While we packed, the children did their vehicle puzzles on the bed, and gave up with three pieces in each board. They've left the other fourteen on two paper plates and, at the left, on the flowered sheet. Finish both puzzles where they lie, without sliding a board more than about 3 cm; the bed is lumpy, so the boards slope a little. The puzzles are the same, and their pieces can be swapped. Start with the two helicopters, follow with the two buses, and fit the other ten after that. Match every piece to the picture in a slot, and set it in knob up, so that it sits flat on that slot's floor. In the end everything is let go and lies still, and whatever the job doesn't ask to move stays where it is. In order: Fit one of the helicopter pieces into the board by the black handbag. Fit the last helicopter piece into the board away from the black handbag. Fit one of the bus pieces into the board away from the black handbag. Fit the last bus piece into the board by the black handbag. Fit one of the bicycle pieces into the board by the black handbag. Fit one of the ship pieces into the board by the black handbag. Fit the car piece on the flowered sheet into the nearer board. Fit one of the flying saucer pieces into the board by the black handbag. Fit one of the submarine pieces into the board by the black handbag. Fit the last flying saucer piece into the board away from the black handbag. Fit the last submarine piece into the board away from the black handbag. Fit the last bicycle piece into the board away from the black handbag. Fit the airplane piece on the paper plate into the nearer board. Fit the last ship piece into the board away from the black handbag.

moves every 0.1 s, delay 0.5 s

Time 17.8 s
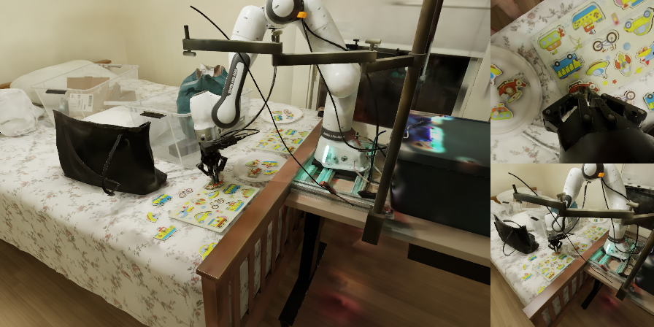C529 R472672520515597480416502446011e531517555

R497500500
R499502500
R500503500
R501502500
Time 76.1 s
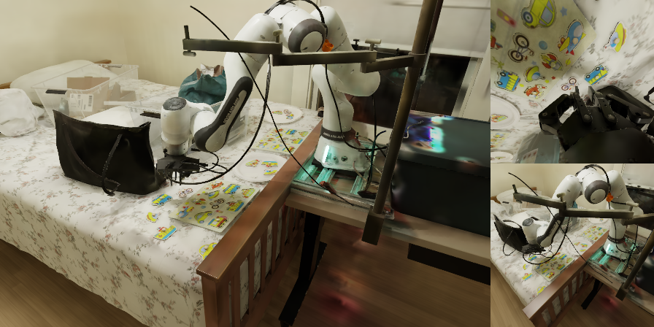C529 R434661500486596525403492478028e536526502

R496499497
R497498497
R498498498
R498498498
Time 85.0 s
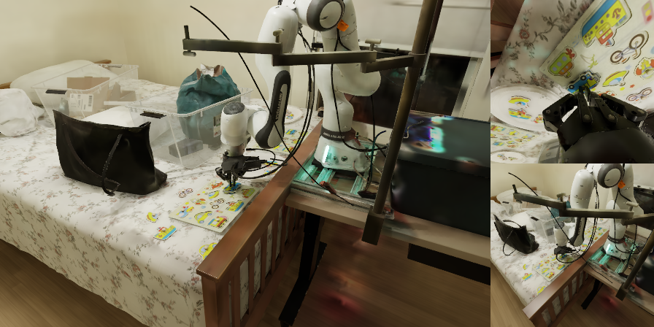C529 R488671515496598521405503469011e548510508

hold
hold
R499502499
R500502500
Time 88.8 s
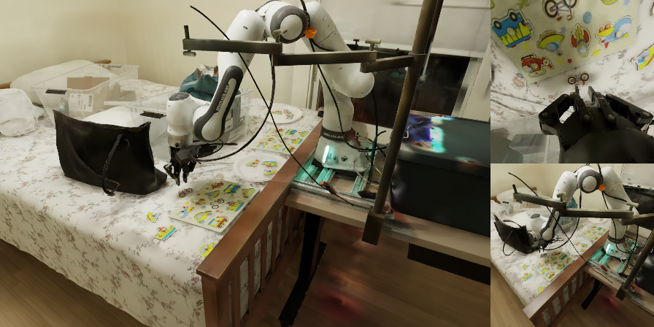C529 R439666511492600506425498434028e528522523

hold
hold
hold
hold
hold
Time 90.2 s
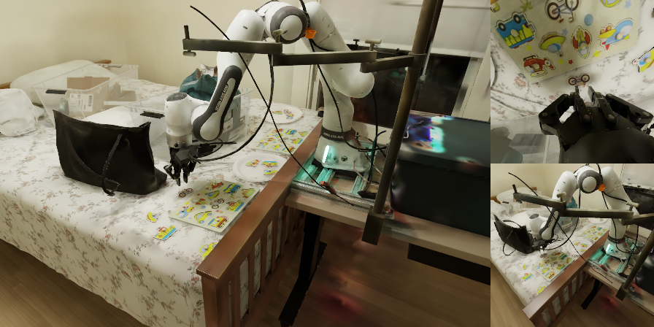C529 R440667511495600506426500433028e528523522

R495514499
R495510499
R495507499
R495504499
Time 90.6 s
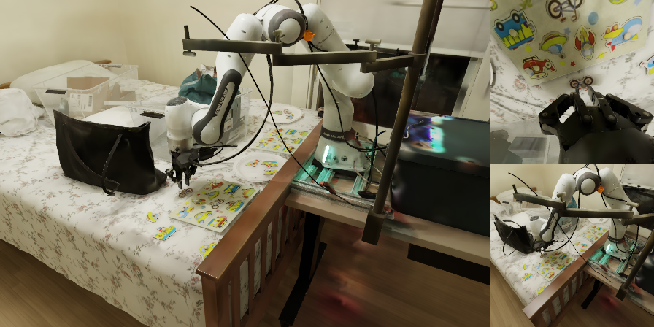C529 R442671511496600507426502433028e527525522

R495502499
R495501499
R495501499
R497501500
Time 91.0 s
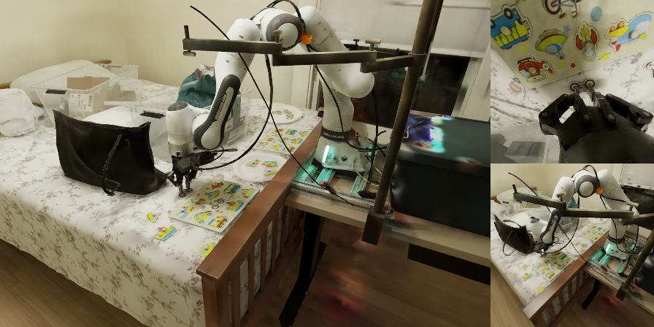C529 R442675511496600507426502433028e525527521

R498501501
hold
hold
hold
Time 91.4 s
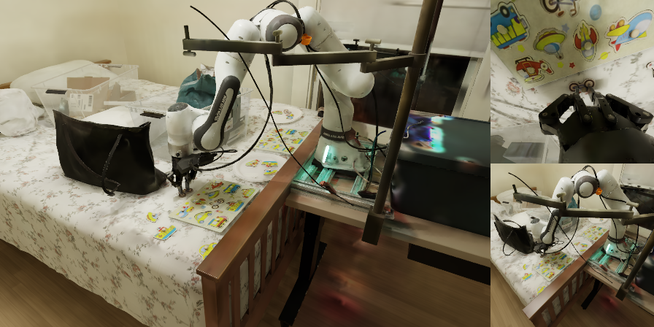C529 R441675511495600507426501433028e525528521

hold
hold
hold
hold
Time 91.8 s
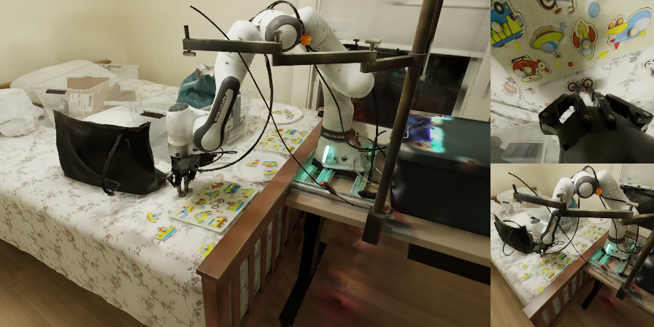C529 R440676511494600506426500433028e524528521

R501499500500500499472
R501499500500500499472
R501499500500500499474
R501499500500500500484
R501493500500500500488
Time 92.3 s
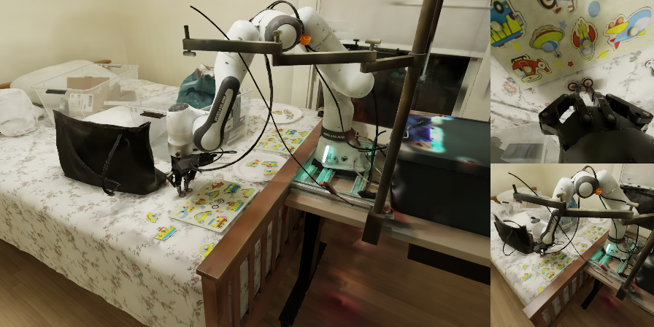C529 R440676511494600506426499433028e524528522

R501488500500500500488
R502475500500500499488
R503463500
R511457497
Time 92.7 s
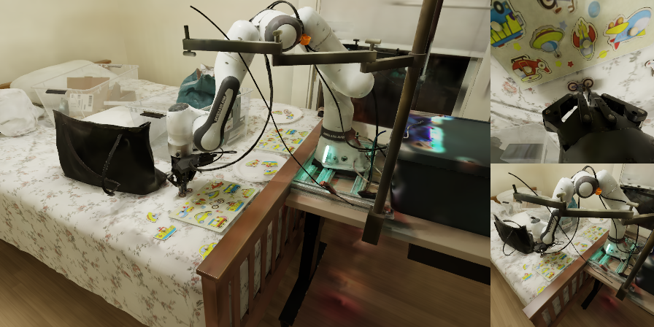C529 R440676511494600506426499433012e524528522

R519455494500499498490
R537465485500498497490
R552476476500496497490
R567486467500495496490
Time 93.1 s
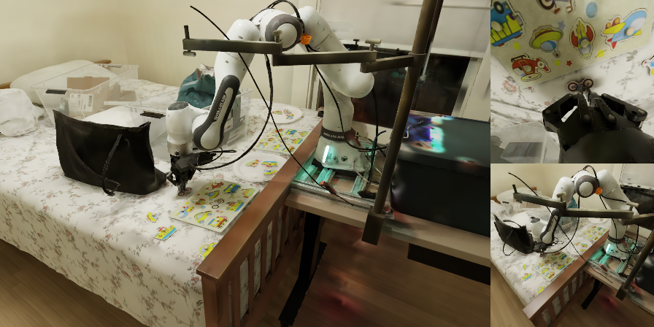C529 R439674511493600505426499433012e525527522

R576492461500495497490
R574497462500495498490
R570500465500496499490
R556504475
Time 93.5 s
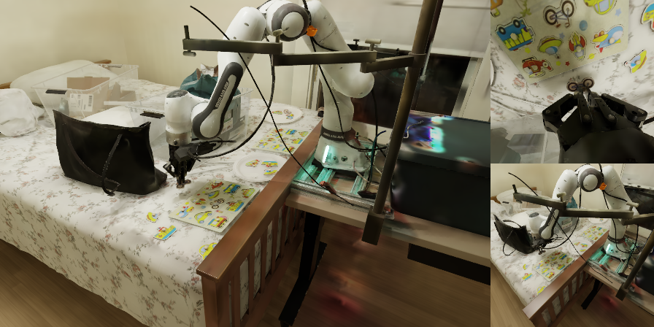C529 R441663507494600503427498432012e530520523

R543507483500499500490
R527509493
R516510499
R508508502
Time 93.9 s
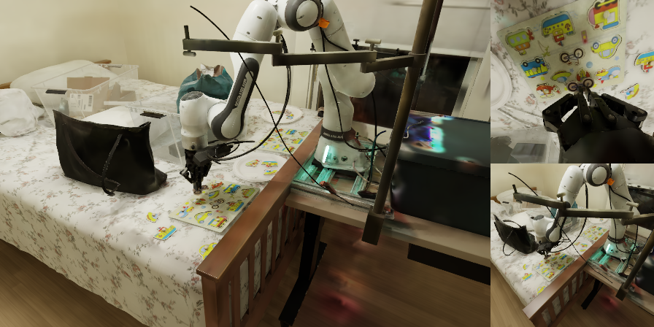C529 R460663495498600502432500427012e537514520

R504507502
R502506501
R502504501
R502503501
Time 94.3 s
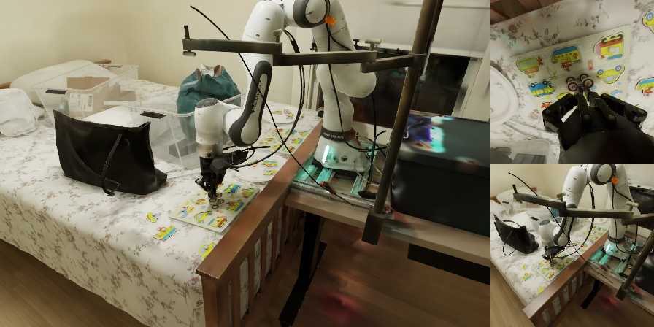C529 R472666488500600501434500425012e540512518

R501502501
R501502501
R502502501
R502502501
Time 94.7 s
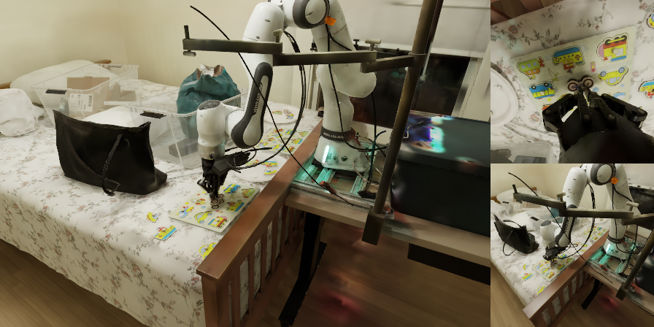C529 R473667488500600501434500425012e539512517

hold
hold
hold
R499499501
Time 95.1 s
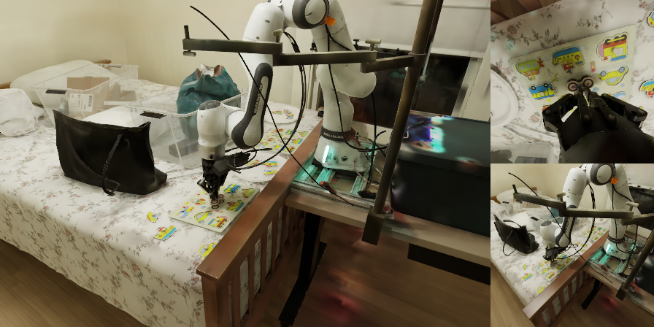C529 R473668488499600501433500426012e539513517

hold
hold
hold
hold
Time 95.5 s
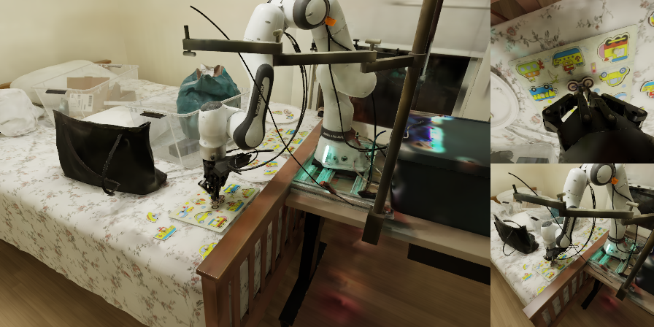C529 R474668488499600501433500426012e539513517

R499502499
R499504499
R499507499
R499510499
R499510499
R499509498
R498506498
R497504498
R497502498
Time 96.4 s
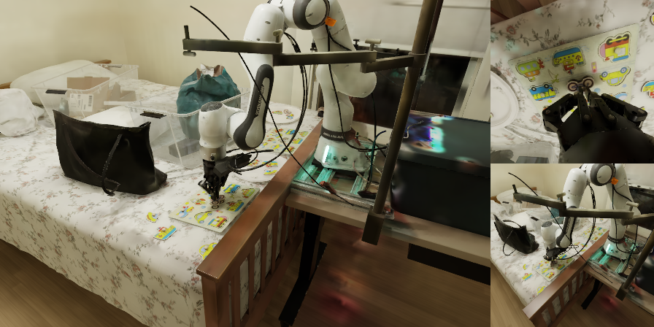C529 R474669489498600502433500426012e539513516

R497502498
R497503498
R497504498
R498504498
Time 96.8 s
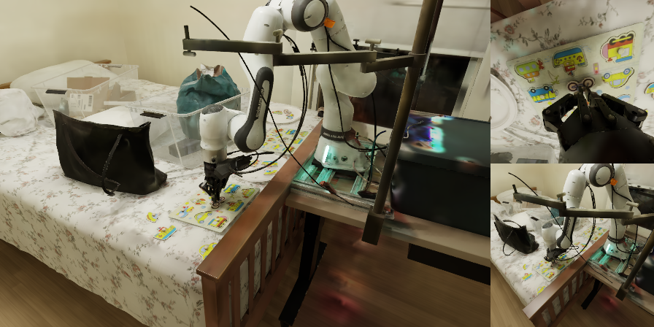C529 R474671489498600502433500426012e538514516

R499503499
R499502499
hold
hold
hold
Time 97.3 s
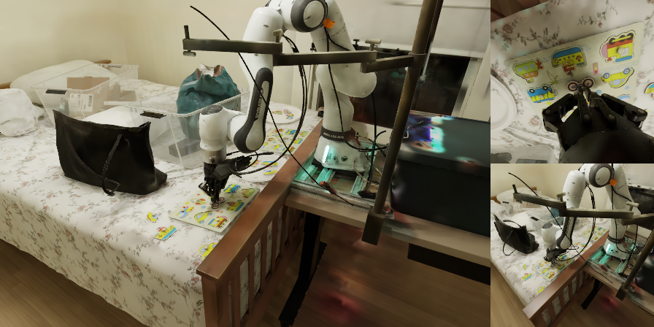C529 R474671489498600502433500426012e538515516

R501501500
R501502500
hold
hold
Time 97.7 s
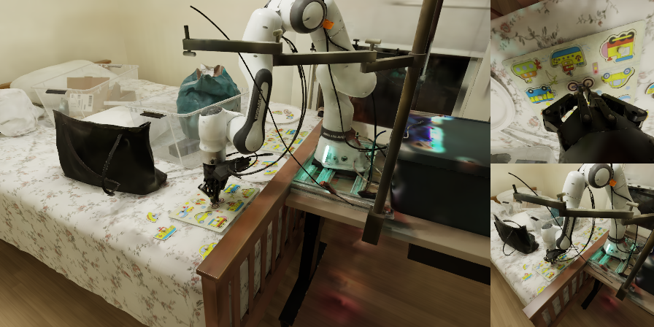C529 R473672488498600502433500426012e537515515

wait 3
R500499499500500501516
R500499499500500501516
R501495500500500501516
R501492501500500500509
R500482500
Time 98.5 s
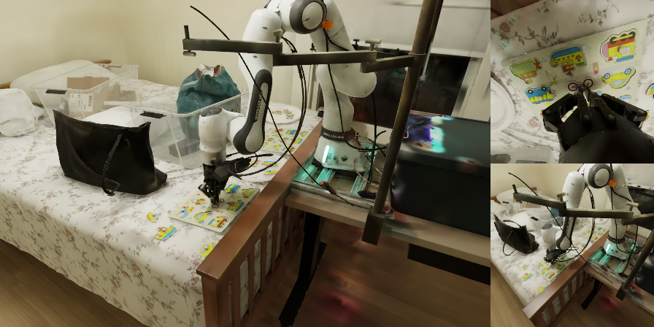C529 R474672488498600502433500426012e537515515

R499473499
R492466492500503500500
R487464486500505499500
R476470473500509498500
